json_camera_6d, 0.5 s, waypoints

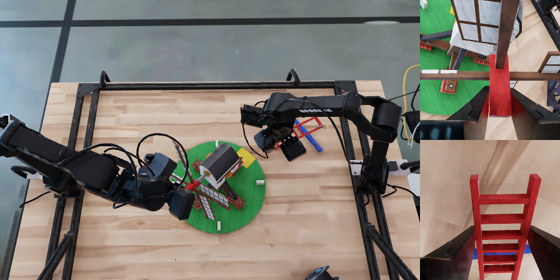R 245 -9 1072, 31 25 92, -43 -83 36, 43. L -61 129 811, 67 13 73, 68 28 -68, 16. Camera 1022, -1 -41 -91
{"right": {"position": [0.245, -0.009, 1.072], "rotation": [-0.849, 0.506, 0.151, -0.428, -0.827, 0.364], "gripper": 0.043}, "left": {"position": [-0.061, 0.129, 0.811], "rotation": [0.299, -0.949, -0.100, 0.679, 0.285, -0.677], "gripper": 0.016}}

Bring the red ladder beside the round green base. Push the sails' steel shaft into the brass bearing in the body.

{"right": {"position": [0.245, -0.009, 1.072], "rotation": [-0.850, 0.505, 0.150, -0.428, -0.828, 0.364], "gripper": 0.000}, "left": {"position": [-0.041, 0.112, 0.824], "rotation": [0.301, -0.947, -0.112, 0.674, 0.294, -0.677], "gripper": 0.000}}
